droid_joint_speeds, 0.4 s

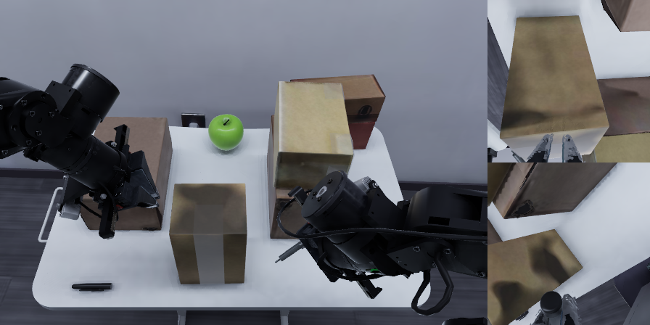R joints 64 57 38 -41 21 104, 166 -114 183, 50 26 -83, -59 -60 -54, 9. L joints -28 74 55 -48 20 -120, 228 116 202, 12 -48 -87, 99 2 13, 6. Camera -120 -4 698, 65 -3 -76, -2 -100 2

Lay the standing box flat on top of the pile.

[-0.50, -0.08, -0.20, 0.06, -0.42, -0.06, 1.00, 0.08, 0.00, -0.10, 0.06, 0.01, 0.06, 0.82]
